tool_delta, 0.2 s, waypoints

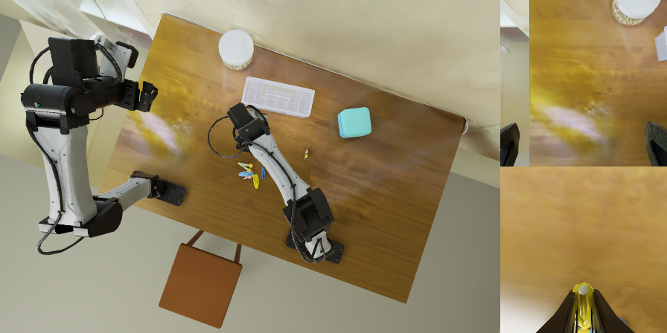R 7 897 107, 1 100 0, 99 -1 -16, 14. L -289 634 225, 16 89 43, 95 -1 -32, 98. Camera 942, -1 100 4, 100 1 0

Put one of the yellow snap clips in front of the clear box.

R514506493501504504497 L500500500
